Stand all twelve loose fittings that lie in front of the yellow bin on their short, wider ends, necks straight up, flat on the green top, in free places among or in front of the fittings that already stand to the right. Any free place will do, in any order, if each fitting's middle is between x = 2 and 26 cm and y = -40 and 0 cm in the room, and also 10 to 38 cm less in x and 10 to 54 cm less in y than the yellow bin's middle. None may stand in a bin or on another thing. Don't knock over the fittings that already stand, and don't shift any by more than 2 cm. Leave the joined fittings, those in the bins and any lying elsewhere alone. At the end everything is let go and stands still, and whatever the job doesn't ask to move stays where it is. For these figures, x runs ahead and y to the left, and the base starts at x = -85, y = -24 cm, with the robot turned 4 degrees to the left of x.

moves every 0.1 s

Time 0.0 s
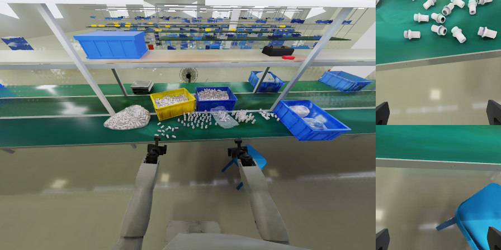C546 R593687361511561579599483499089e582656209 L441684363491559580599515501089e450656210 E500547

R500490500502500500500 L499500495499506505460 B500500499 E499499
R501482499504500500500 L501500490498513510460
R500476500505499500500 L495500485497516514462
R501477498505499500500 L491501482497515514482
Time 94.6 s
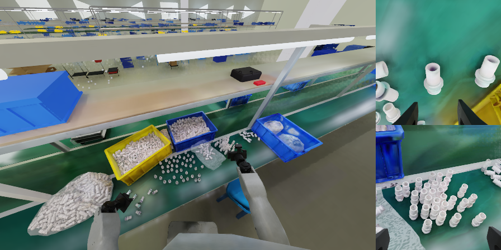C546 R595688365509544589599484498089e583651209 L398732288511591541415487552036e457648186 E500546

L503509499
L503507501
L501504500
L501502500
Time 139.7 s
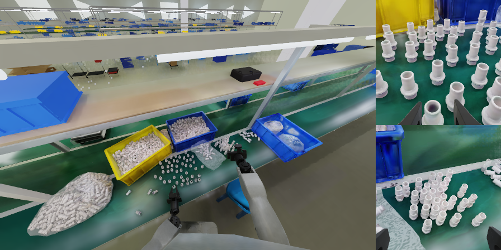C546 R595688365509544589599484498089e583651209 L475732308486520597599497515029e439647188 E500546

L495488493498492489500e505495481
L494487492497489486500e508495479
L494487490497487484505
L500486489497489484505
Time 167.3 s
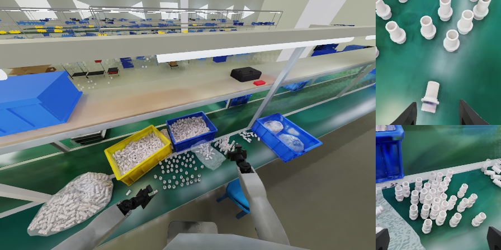C546 R595688365509544589599484498089e583651209 L438728296545575548570504428039e382614195 E500546

L488504507488512510500
L489503509488512510500
L492503510494507506500
L494502511
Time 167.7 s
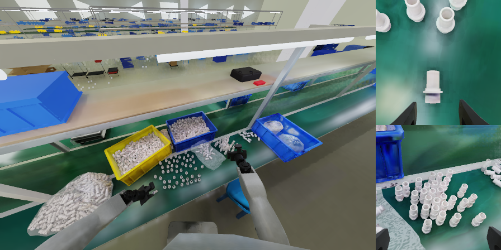C546 R595688365509544589599484498089e583651209 L435731297541587528557500418039e381614204 E500546

L497506503
L498507500
L501507500
L500506502
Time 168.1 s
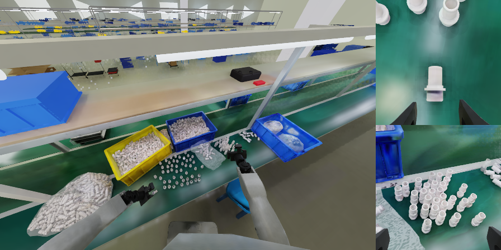C546 R595688365509544589599484498089e583651209 L434735296541587528557500418039e382615204 E500546

L499503504
L499500504
L499498503
L499498502
L499498502
L499498502
L499498501
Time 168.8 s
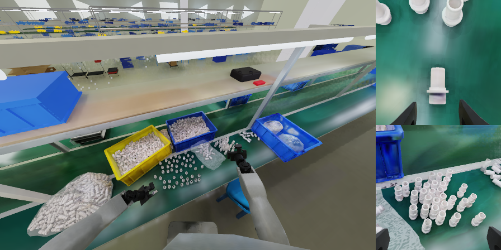C546 R595688365509544589599484498089e583651209 L434735297541587529558500418039e382616205 E500546

L499498501
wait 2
L501497500500506504509
L502495501500512508509
L503492504499514510506
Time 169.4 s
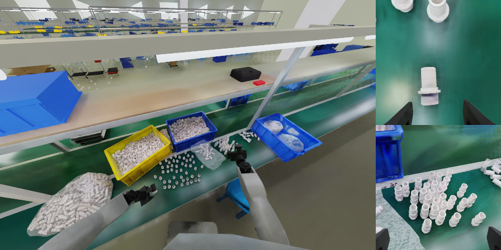C546 R595688365509544589599484498089e583651209 L436736295537590523548503412046e382615207 E500546

L502488510500514510500
L502488511500513510500
L504489510499513510500
L505491507498512512500
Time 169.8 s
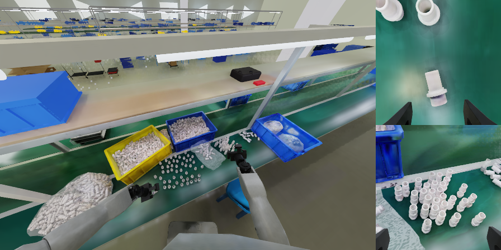C546 R595688365509544589599484498089e583651209 L436733297527595515530507405047e381614213 E500546

L506491507498511513500
L506490510497508513500
L506491510496506513500
L506492511496502514500
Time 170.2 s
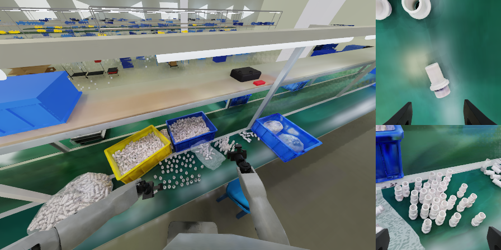C546 R595688365509544589599484498089e583651209 L436732298507599507519506402047e382615220 E500546

L510493509495499514500
L511495507495496513500
L510496508495493512500
L508497508496490511500
